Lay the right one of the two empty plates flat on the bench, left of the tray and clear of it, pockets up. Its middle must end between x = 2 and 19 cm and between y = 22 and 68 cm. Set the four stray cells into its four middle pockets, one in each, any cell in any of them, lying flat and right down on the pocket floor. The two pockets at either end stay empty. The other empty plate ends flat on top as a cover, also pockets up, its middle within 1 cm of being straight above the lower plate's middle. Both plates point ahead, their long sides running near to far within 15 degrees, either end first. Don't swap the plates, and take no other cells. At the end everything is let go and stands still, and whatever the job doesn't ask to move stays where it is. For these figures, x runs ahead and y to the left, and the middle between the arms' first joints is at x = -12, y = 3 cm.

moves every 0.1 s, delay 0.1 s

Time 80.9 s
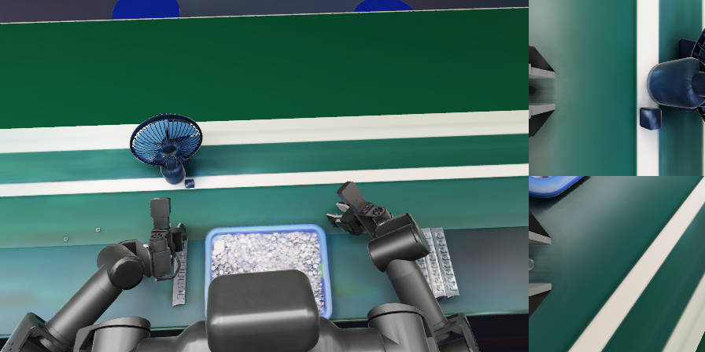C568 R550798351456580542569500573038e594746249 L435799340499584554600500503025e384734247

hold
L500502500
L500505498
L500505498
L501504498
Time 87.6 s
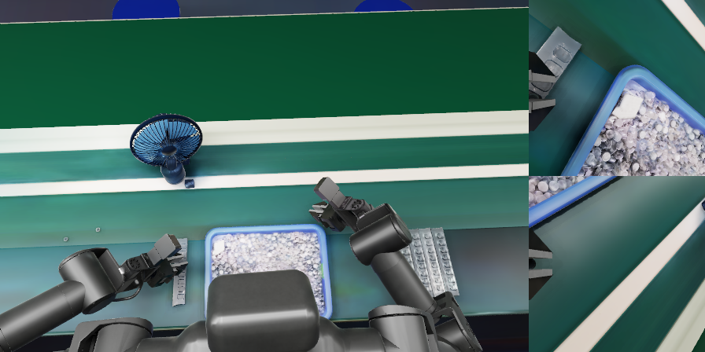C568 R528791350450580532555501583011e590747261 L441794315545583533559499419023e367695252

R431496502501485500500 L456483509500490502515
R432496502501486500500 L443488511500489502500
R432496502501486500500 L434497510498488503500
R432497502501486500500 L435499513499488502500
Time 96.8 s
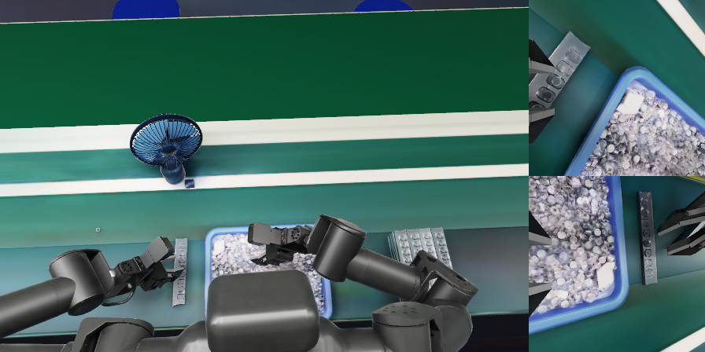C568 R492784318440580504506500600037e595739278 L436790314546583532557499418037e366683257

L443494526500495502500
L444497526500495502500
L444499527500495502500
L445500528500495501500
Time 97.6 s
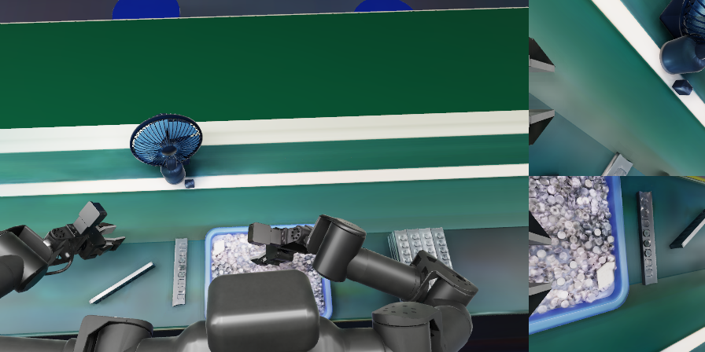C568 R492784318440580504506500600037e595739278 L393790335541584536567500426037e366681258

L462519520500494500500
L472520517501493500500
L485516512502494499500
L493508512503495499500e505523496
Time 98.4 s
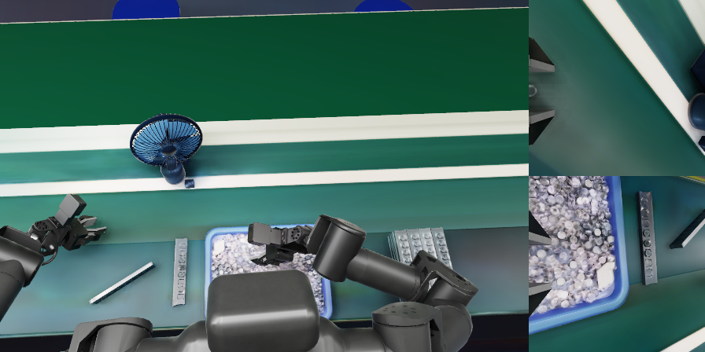C568 R492784318440580504506500600037e595739278 L380799342537584540573501432037e367703249

hold
L500503499500500499485
L500505499500500499485
L499504499500500500489
L500502500
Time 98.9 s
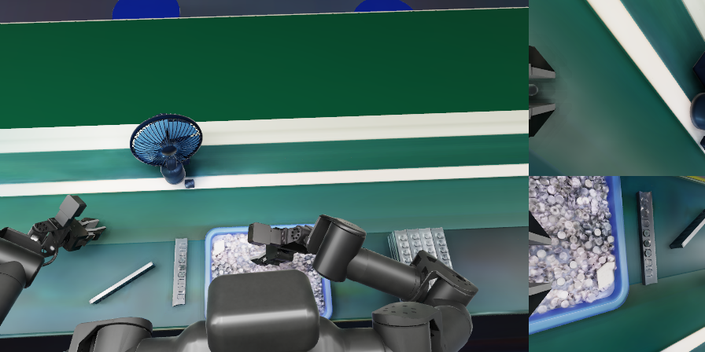C568 R492784318440580504506500600037e595739278 L380800341537584540573500432023e368705249

L500502501
L500502501
L500502500
hold
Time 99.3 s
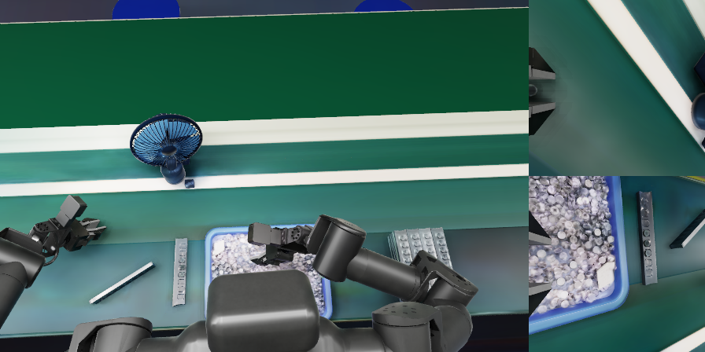C568 R492784318440580504506500600037e595739278 L380801341537584541573501432023e368706249

L500502500
L500500500
hold
hold
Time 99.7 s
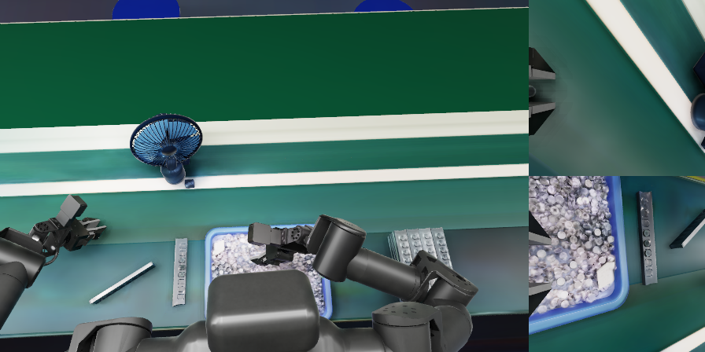C568 R492784318440580504506500600037e595739278 L380801342537584541573500432023e368706249

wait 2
L499500499
L499500499500500500485
L499500500500500500485
L499500500500500500490
hold
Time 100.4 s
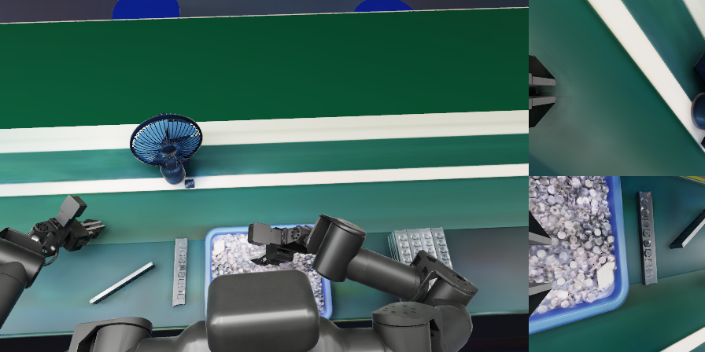C568 R492784318440580504506500600037e595739278 L380801341537584540573500432011e368705249

L500496499500501500500
L502493499500502500500
L510482495500504500505
L517474491501505500500
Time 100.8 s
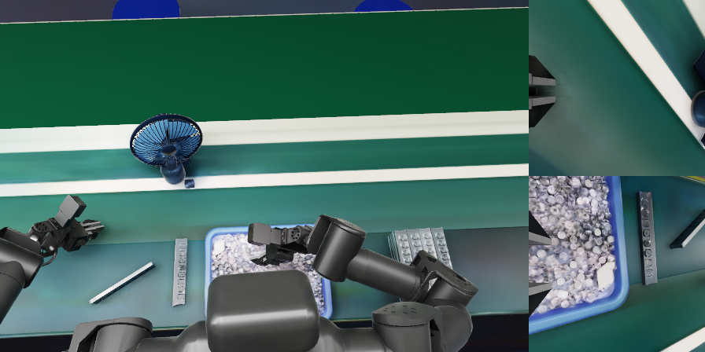C568 R492784318440580504506500600037e595739278 L381798340538583540572500431011e367697252

L532474480500506501500
L544483465497507502500
L552493455496506500500
L555494462498505499500
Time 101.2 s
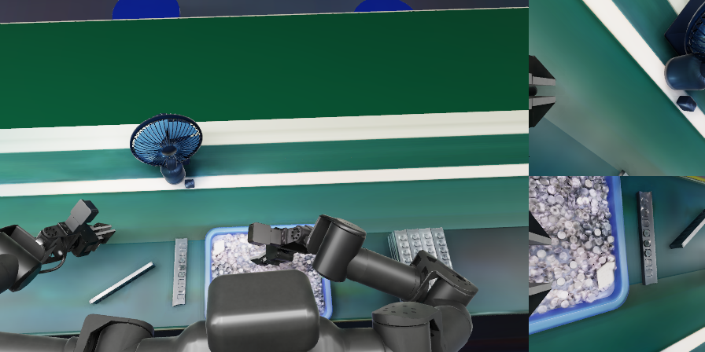C568 R492784318440580504506500600037e595739278 L397789331540584538567502426011e367674263

L559497463499506499500
L558498464499506500500
L559500464499505499500
L559501464499505499500
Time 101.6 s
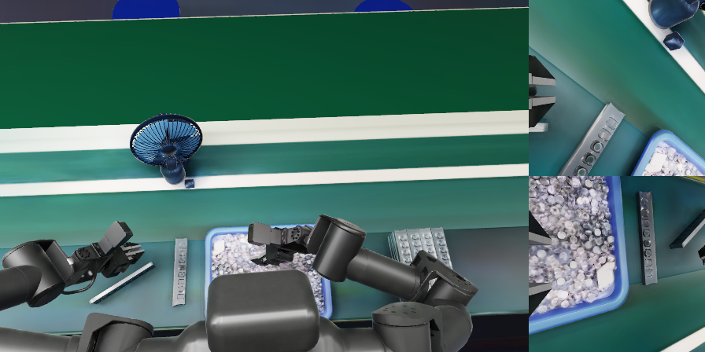C568 R492784318440580504506500600037e595739278 L419789317541584534561502421011e368670263

L557506466499505498500
L554510469500506498500e492539485
L542514476500505498500e492547477
L533515484500504498500
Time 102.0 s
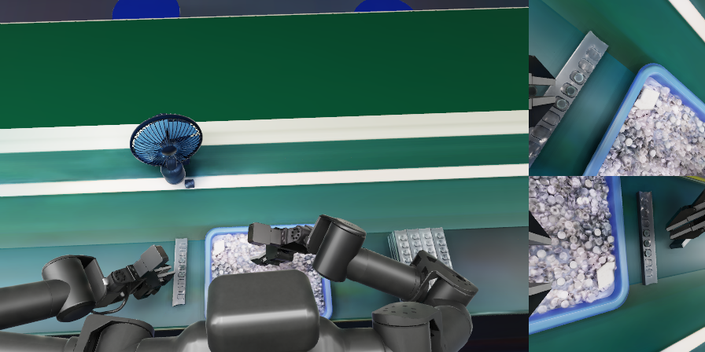C568 R492784318440580504506500600037e595739278 L439793304544584530555501416011e366681259

L519512492500503499500
L512507496500502498500
L505503500
L502501500
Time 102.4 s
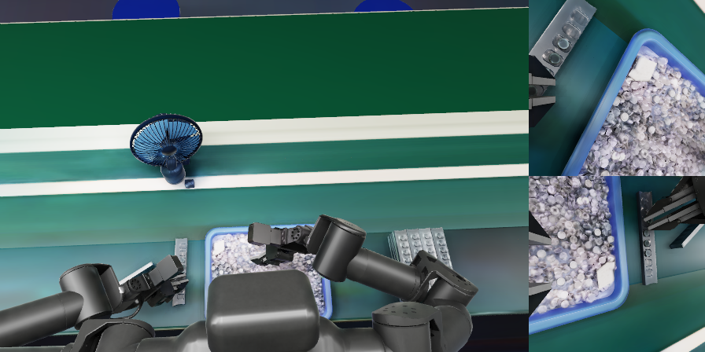C568 R492784318440580504506500600037e595739278 L444797302546584528552500414011e365692252

hold
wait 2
L501502501
L501504501
L500503500500500500514
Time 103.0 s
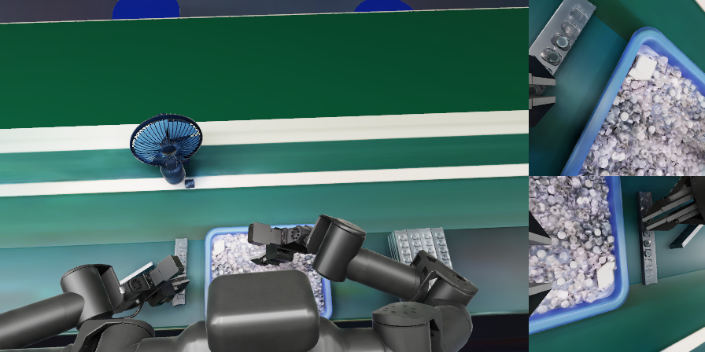C568 R492784318440580504506500600037e595739278 L444798302546584528552500414011e366694251

L500500501500500500505
hold
hold
L499500502
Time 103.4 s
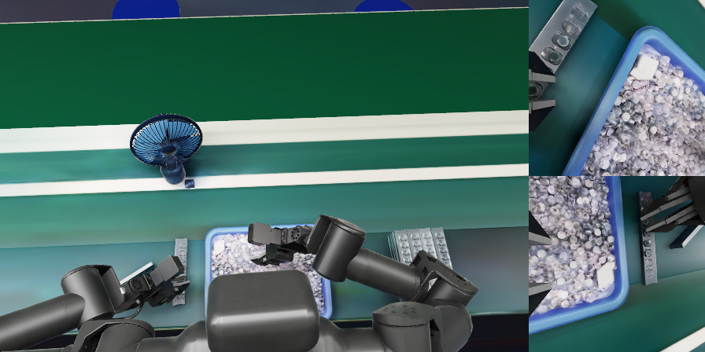C568 R492784318440580504506500600037e595739278 L444798302546584528552500414017e366695250

L498500504
L498499505
L498499506
L496495503499499501500
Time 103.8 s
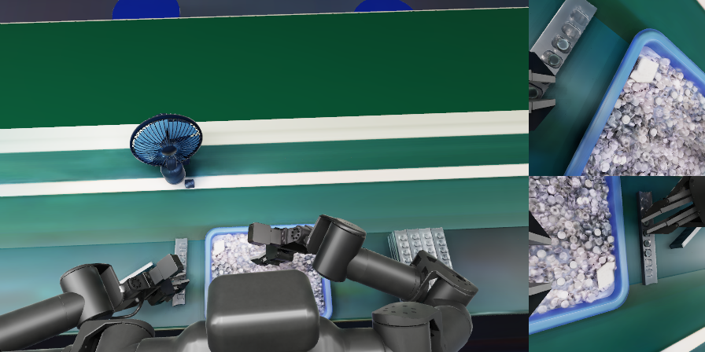C568 R492784318440580504506500600037e595739278 L443798303546584528551500414017e366693252

L495490502
L486482501499500502515
L478478498498499503515
L459481496498499505511
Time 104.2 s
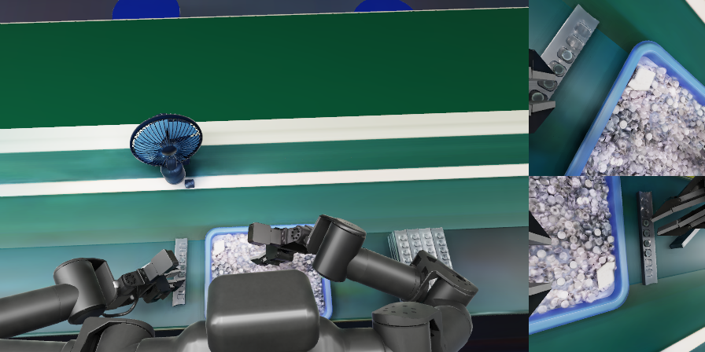C568 R492784318440580504506500600037e595739278 L438792304544585527554499416028e367679260

L447484494498499505500
L437493495498498506500
L438499496498498505500
L449504496497498504500
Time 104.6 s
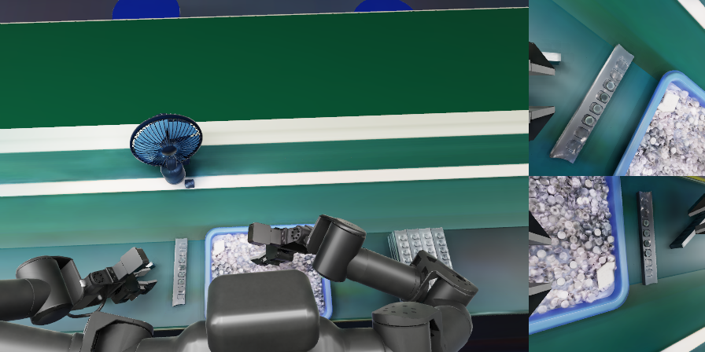C568 R492784318440580504506500600037e595739278 L417788302540588526555500416031e371661266

L458506497498498504500
L473506498499498503500
L482506499499498503500
L493503500
